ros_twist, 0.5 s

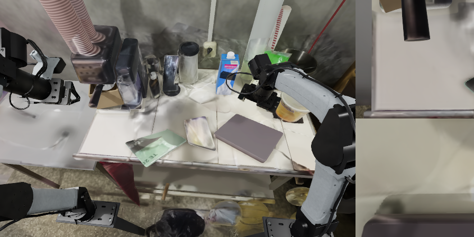R 447 -257 269, 34 -13 -93, -45 -89 -4, 98. L 272 403 459, 48 0 -88, 0 -100 0, 76. Camera -77 -1 868, 58 9 -81, 9 -99 -4

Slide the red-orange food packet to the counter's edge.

right_twist: {linear: {x: 0.017, y: -0.008, z: -0.111}, angular: {x: -0.03, y: -0.02, z: -0.01}}
right_gripper: {position: 0.098}
left_twist: {linear: {x: 0.000, y: 0.000, z: 0.000}, angular: {x: 0.00, y: 0.00, z: 0.00}}
left_gripper: {position: 0.075}
